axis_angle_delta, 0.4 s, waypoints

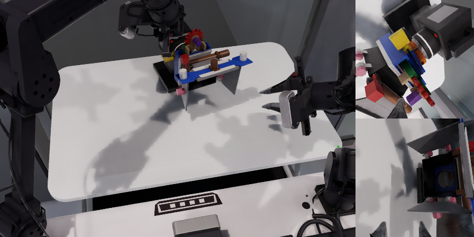R 224 -223 136, 52 73 -45, 56 11 82, 26. L 360 -38 235, 38 -26 -89, 88 -20 44, 0. Camera -271 78 698, 64 -12 -76, -19 -98 0

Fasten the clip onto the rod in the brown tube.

right position: -0.4 -0.2 -0.2; rotation: -0.10 -0.81 0.58 4.0
left position: 1.5 -0.3 -1.4; rotation: 0.57 -0.64 -0.52 15.3
